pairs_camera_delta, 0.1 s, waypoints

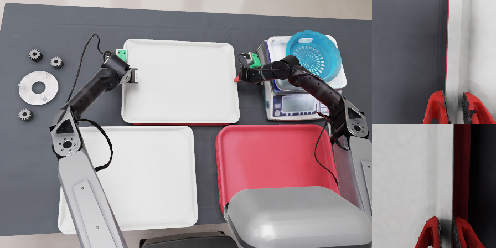R 203 -168 1073, -52 5 86, 85 12 51, 7. L -232 -170 1016, -14 -7 99, 99 0 14, 10. Camera 1010, 13 -27 -95

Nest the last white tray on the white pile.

R: position x=+1 y=-2 z=-2 rotation rx=+0.1 ry=+0.0 rz=-0.1 grip=-7 | L: position x=+0 y=-2 z=-2 rotation rx=+0.0 ry=+0.2 rz=-0.1 grip=-10
